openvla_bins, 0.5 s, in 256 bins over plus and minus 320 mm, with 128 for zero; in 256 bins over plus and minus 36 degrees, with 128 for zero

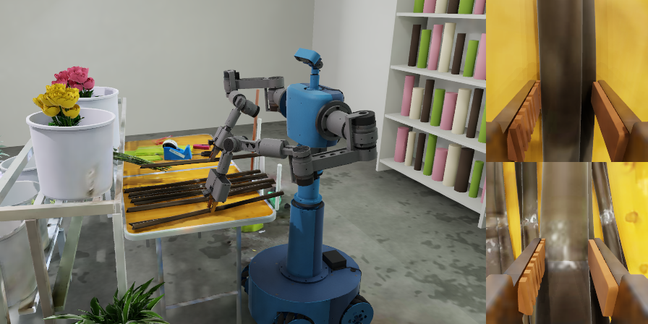R -149 -21 2073, -48 87 11, -26 -26 93, 26. L -134 191 1831, -28 89 35, -42 -44 79, 31. Camera 838, 0 -94 -34

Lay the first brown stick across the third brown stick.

128 128 128 128 128 128 72 130 118 126 128 128 128 90
